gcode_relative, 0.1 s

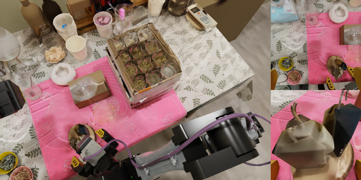R 170 200 17, 82 40 -41, 45 -89 2, 93. L 272 313 291, 43 -1 -90, 0 -100 1, 93. Camera 30 89 685, 35 -16 -92, -42 -91 0

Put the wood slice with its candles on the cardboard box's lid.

T1 G91 G1 X1.3 Y0.3 Z0.1
